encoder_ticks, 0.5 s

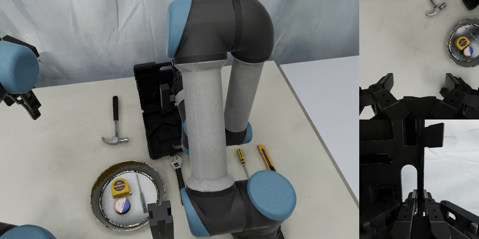R joints -185 -48 143 -272 -85 -90, 515 -163 230, 100 1 -4, 4 0 100, 9. L joints -205 -116 116 -88 -90 18, 328 272 336, -3 1 -100, -68 -73 1, 85. Camera -200 -3 883, 59 -15 -80, -23 -97 1
-53,1497,3670,-1045,1082,1023,9,-280,728,3368,1042,1023,2251,85

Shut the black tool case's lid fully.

-51,1301,3706,-725,1077,1009,27,-280,728,3368,1042,1023,2251,85
